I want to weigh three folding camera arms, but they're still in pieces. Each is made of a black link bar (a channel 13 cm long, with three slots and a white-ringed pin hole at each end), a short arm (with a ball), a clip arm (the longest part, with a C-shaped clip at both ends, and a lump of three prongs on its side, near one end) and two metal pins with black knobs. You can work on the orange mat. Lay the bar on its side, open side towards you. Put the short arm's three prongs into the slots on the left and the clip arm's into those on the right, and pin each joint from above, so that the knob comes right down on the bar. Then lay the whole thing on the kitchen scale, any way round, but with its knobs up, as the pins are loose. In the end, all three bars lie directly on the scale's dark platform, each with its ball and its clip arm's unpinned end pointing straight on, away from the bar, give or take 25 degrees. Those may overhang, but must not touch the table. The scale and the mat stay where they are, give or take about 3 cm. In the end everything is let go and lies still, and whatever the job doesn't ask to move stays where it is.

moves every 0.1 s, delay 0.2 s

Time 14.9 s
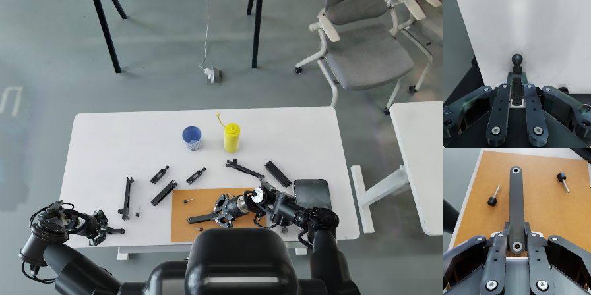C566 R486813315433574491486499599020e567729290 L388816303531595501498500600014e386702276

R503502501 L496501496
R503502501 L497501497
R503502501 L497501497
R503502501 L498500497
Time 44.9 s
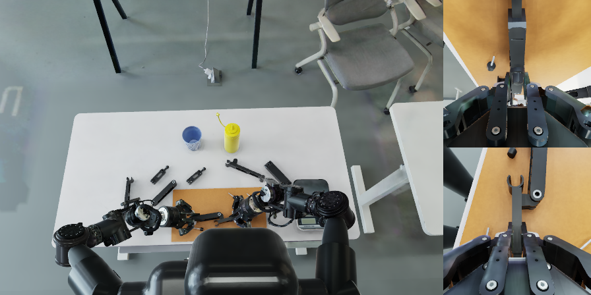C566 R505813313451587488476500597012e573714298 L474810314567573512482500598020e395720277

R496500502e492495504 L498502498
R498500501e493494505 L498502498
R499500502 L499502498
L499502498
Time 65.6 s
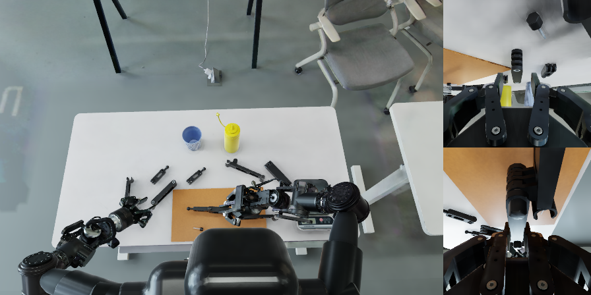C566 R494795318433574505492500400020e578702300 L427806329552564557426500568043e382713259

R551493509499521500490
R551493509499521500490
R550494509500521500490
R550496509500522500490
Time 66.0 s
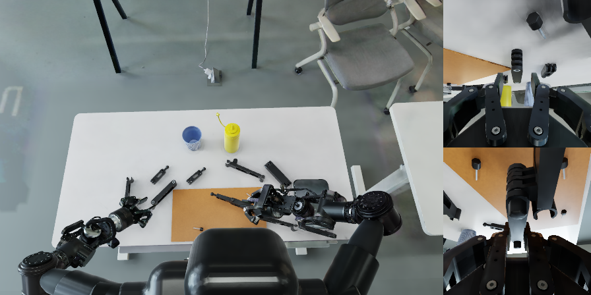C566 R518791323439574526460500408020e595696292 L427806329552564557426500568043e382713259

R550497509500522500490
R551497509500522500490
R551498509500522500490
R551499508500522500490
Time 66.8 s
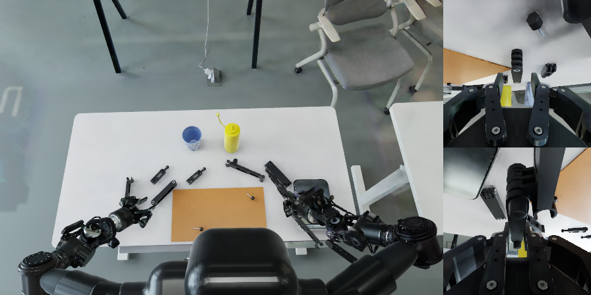C566 R559789331466575557414499450020e611691274 L427806329552564557426500568043e382713259

R553504510501519500490
R553506510501518500490
R551510509500516499490
R548513509500514499490
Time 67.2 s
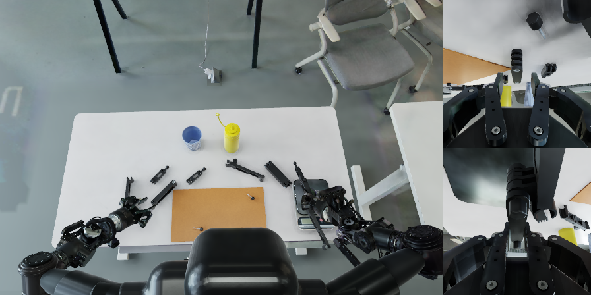C566 R580790335483574565403499476020e613690270 L427806329552564557426500568043e382713259

R535515506500511500490
R523517504500507500490e499515500
R510516502500503500490
R504515500
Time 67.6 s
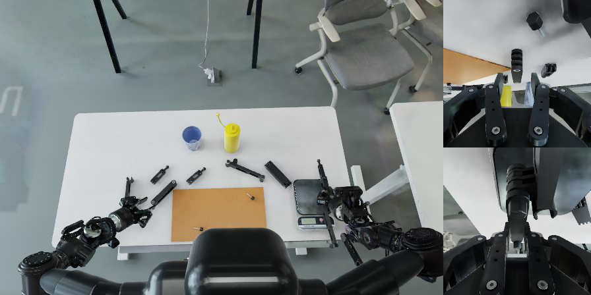C566 R597795338496574567400499494020e614693269 L427806329552564557426500568043e382713259

R499510500
R499506501
R500505501
R500504501
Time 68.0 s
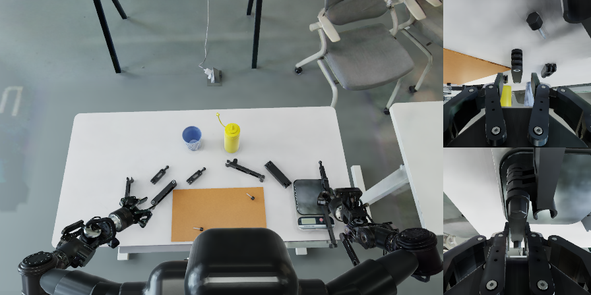C566 R599800338497575566400500496020e613697270 L427806329552564557426500568043e382713259

R500502501
hold
hold
hold
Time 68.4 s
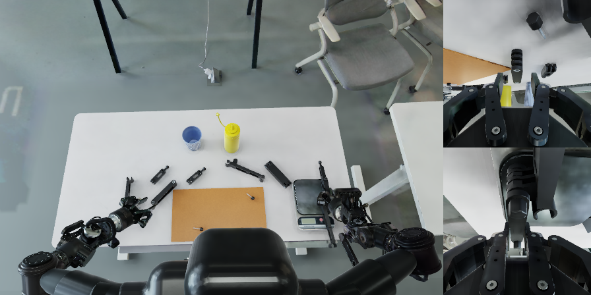C566 R599801338497574567400500496020e613698270 L427806329552564557426500568043e382714259

L506507506
L511513511
L515514513
L514514512
L511511509
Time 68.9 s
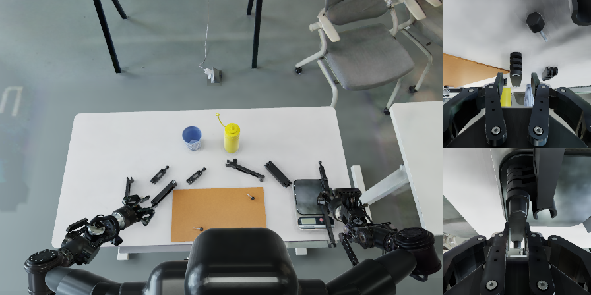C566 R599801338497574567400500496020e613698270 L429809332551564557426499567043e384717261

L508508506
L504504502500500499465
L502501500500500500465
L500500500500499500476
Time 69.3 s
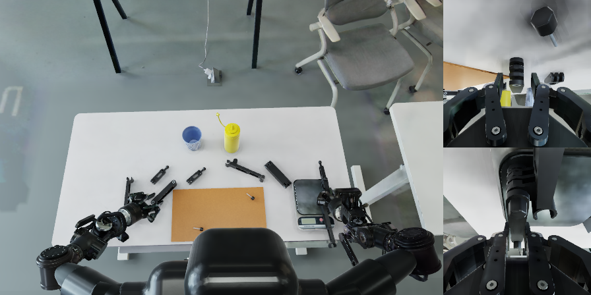C566 R599801338497574567400500496020e613698270 L432813335552564557426500568038e388721263

L500500500500500500489
L499500500500500500489
L499500500500500500489
hold
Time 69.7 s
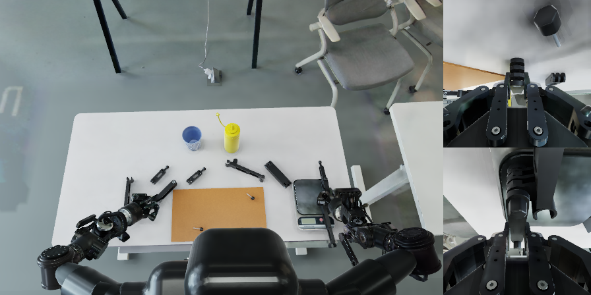C566 R599801338497574567400500496020e613698270 L433813335552564557426500567020e388722264

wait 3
R500500500500501500514
R500500500500501500510
R500500500500500500507
hold
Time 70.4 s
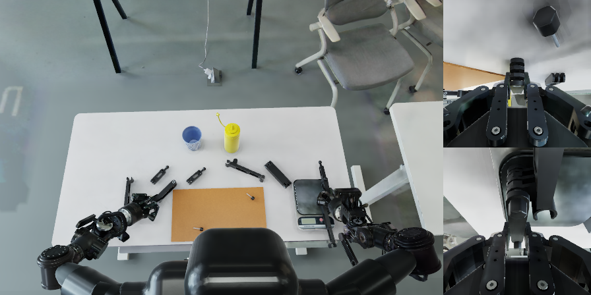C566 R599801338497575567400500496025e612699270 L433813335552564557426500568020e388722264

hold
hold
R500495496 L500491500
R500490492 L500482500
R501483489 L498473500501511509490
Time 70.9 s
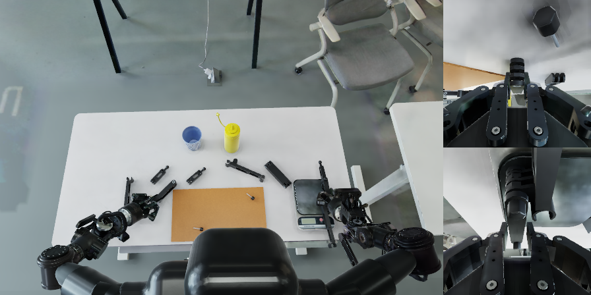C566 R599801338497575566400499496029e613698270 L433813335552564557426500568020e387720264

R502479487 L495469500503523518490
R502482496 L490466503507531526490
R501486506 L487468502509535530490
R500492507 L487469503513536531490
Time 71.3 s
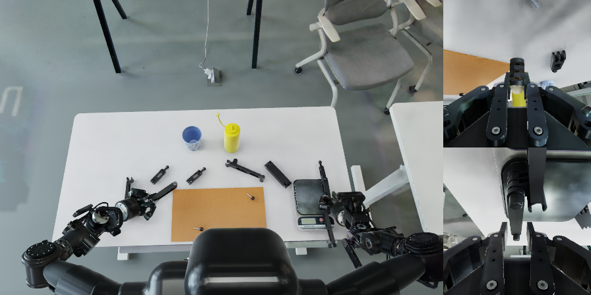C566 R599795333497575566400499496029e615693266 L432803334551572546445486582020e383710265

R500496504 L488471504516537531490
L492472503518537530490
L495472505521536529490
L501474506523535528490
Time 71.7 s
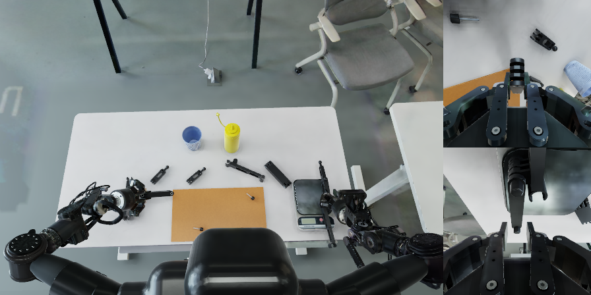C566 R599793335497575567400500496029e615691266 L427792334536585537508457590020e381697268

L506475508524536526490
L514478509526537523490
L517483510527536522490
L521489509527536520490
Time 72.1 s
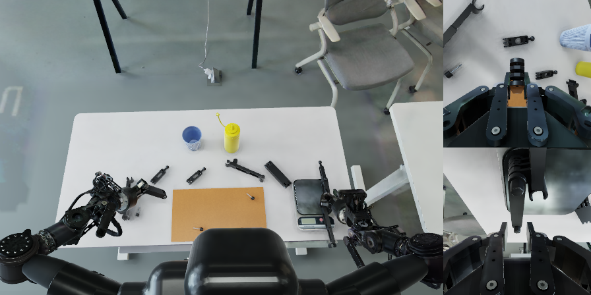C566 R599793335497575567400500496029e615691266 L427782337524582551569448551020e380690267

L525492510527537517490
L526497508526537516490
L526499508525537515490
L529501510524537513490
